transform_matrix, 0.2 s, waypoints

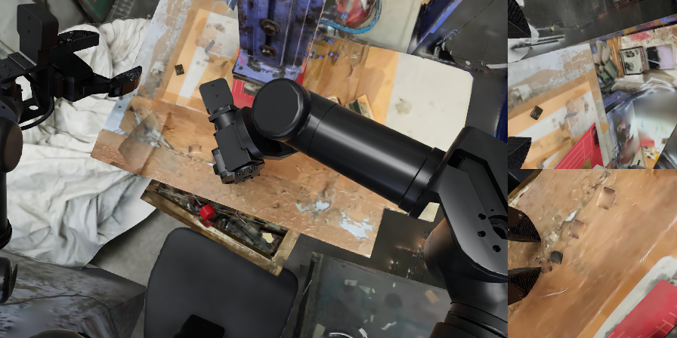R 345 30 32, -1 0 -100, 67 -75 -1, 30. L 473 327 120, 77 -24 -60, -30 -96 0, 105. Camera 227 -41 760, 18 6 -98, 36 -93 1
right matrix: 0.746 0.666 -0.009 0.345 0.666 -0.746 -0.001 0.030 -0.007 -0.005 -1.000 0.032; gripper: 0.030
left matrix: 0.569 -0.295 0.767 0.473 -0.179 -0.955 -0.235 0.327 0.802 -0.003 -0.597 0.120; gripper: 0.105

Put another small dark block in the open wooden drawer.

right matrix: 0.763 0.646 0.000 0.356 0.646 -0.763 -0.002 0.036 -0.001 0.001 -1.000 0.033; gripper: 0.029
